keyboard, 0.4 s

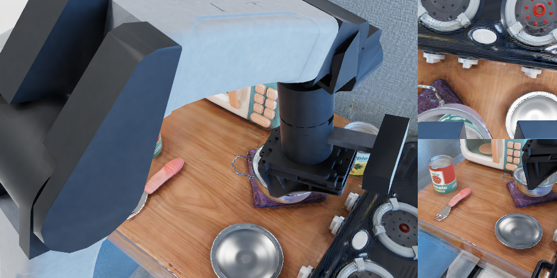R 90 483 324, 17 98 -11, -47 -2 -88, 11. Camera 569, 0 76 64, 100 0 0

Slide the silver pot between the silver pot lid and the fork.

> a43 r10 s24 q10 x11
